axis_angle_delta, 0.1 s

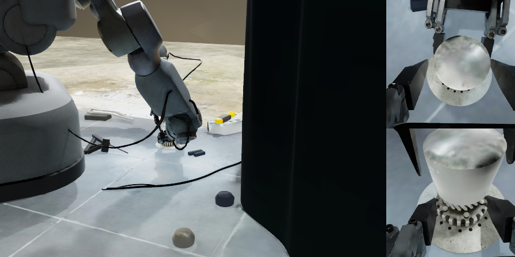R 370 31 29, 18 82 -55, 98 -21 1, 52. L 373 37 80, -5 -61 -79, -100 9 0, 68. Camera -125 -1197 530, 41 85 -32, 90 -43 0

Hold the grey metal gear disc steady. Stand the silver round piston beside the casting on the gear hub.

right position: 0.0 0.0 0.0; rotation: 0.11 -0.69 0.72 0.1; gripper: 3.8
left position: -0.2 0.0 -0.1; rotation: -0.11 0.71 -0.69 0.4; gripper: 6.9
